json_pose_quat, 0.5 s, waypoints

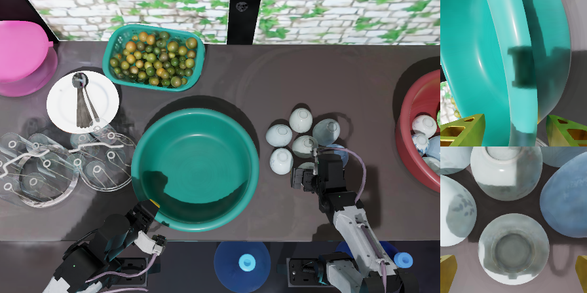R 284 -291 66, 53 -2 -85, -3 -100 0, 93. L 159 180 120, 59 -49 -64, -49 41 -77, 47. Camera 26 -8 1084, 32 0 -95, 0 -100 0
{"right": {"position": [0.284, -0.291, 0.066], "rotation": [0.005, 0.961, -0.012, 0.275], "gripper": 0.093}, "left": {"position": [0.159, 0.180, 0.120], "rotation": [0.182, -0.383, 0.819, -0.386], "gripper": 0.047}}

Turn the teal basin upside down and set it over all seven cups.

{"right": {"position": [0.297, -0.289, 0.106], "rotation": [0.002, 0.956, -0.013, 0.294], "gripper": 0.094}, "left": {"position": [0.159, 0.180, 0.117], "rotation": [0.180, -0.389, 0.821, -0.378], "gripper": 0.046}}
